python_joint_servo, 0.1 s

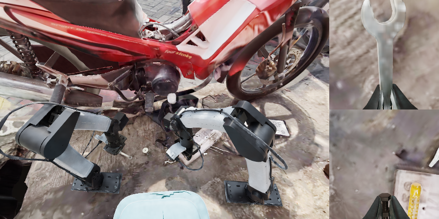R joints 55 118 76 -69 -15 -80, 127 -71 127, -41 -13 -90, 65 65 -39, 10. L joints -18 95 31 -35 -2 -85, 157 287 62, -15 8 -99, 91 -37 -17, 10. Camera -80 -6 834, 55 7 -83, 7 -100 -4
right.servo_j([0.957, 2.063, 1.334, -1.201, -0.266, -1.401])
right.gripper.move(0.010)
left.servo_j([-0.307, 1.658, 0.532, -0.612, -0.036, -1.490])
left.gripper.move(0.010)

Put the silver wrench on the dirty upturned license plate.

right.servo_j([0.710, 1.942, 1.229, -1.235, -0.112, -1.155])
right.gripper.move(0.000)
left.servo_j([-0.537, 1.683, 0.652, -0.857, -0.104, -1.300])
left.gripper.move(0.000)
